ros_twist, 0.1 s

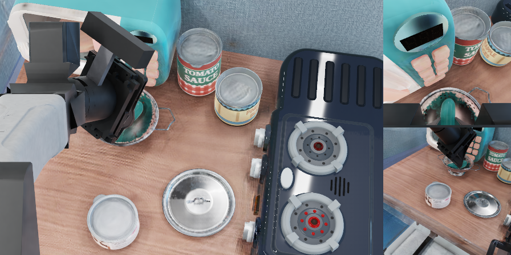R 391 27 30, 62 -33 -71, -47 -88 0, 18. Camera -11 -161 793, 47 10 -88, 21 -98 0

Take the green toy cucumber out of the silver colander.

twist: {linear: {x: -0.026, y: 0.006, z: 0.105}, angular: {x: 0.07, y: -0.24, z: 0.02}}
gripper: {position: 0.000}
